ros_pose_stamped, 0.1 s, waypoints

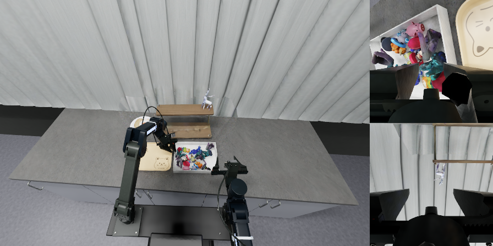R 244 -236 276, 100 3 -6, -3 100 -1, 84. L 376 59 102, -32 -50 -80, 20 79 -58, 37. Camera -107 -34 987, 63 2 -77, 2 -100 0
right_pose: {position: {x: 0.2437, y: -0.2361, z: 0.2763}, orientation: {x: -0.015, y: 0.729, z: 0.008, w: 0.685}}
right_gripper: {position: 0.0838}
left_pose: {position: {x: 0.3761, y: 0.0588, z: 0.1023}, orientation: {x: -0.144, y: -0.938, z: 0.288, w: 0.128}}
left_gripper: {position: 0.0366}

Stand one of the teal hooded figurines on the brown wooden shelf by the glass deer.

left_pose: {position: {x: 0.3666, y: 0.0304, z: 0.0753}, orientation: {x: -0.144, y: -0.939, z: 0.287, w: 0.123}}
left_gripper: {position: 0.0362}
